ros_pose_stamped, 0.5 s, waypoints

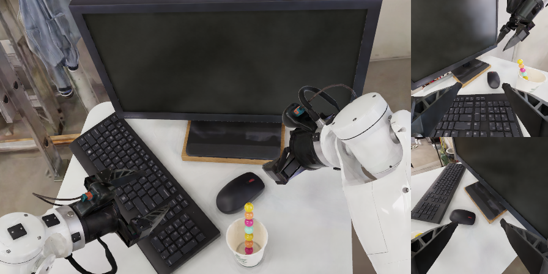R 510 -193 149, 41 52 -75, 81 -58 4, 84. L 406 34 149, 67 -60 -44, -70 -70 -13, 84. Camera 20 -226 869, 57 20 -80, 14 -98 -15
right_pose: {position: {x: 0.5099, y: -0.1934, z: 0.1493}, orientation: {x: -0.829, y: -0.433, z: -0.323, w: 0.147}}
right_gripper: {position: 0.0839}
left_pose: {position: {x: 0.4057, y: 0.0342, z: 0.1494}, orientation: {x: 0.769, y: -0.357, z: 0.507, w: 0.154}}
left_gripper: {position: 0.0844}

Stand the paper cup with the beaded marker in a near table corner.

right_pose: {position: {x: 0.4995, y: -0.1768, z: 0.1411}, orientation: {x: -0.778, y: -0.591, z: -0.171, w: 0.126}}
left_pose: {position: {x: 0.3299, y: -0.0871, z: 0.1033}, orientation: {x: 0.756, y: -0.454, z: 0.409, w: 0.233}}
